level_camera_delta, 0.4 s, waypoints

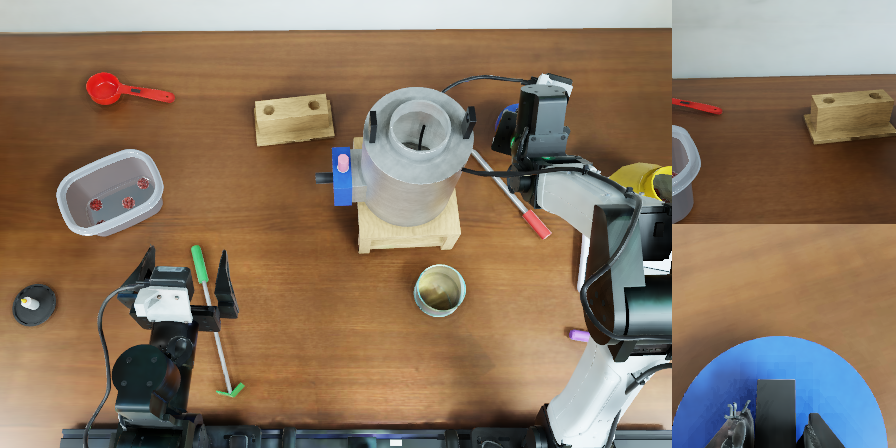R 307 821 481, 23 65 72, 95 1 -31, 13. L -205 715 215, 3 13 99, 100 0 -3, 95. Camera 898, -1 94 35, 100 1 0

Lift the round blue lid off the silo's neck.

R506525500499505499487 L500500500
